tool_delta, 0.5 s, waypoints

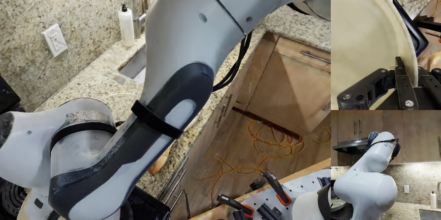R -127 604 169, 28 96 2, 94 -28 21, 6. Camera 939, 0 80 60, 100 0 0

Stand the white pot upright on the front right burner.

R497521514529505498495
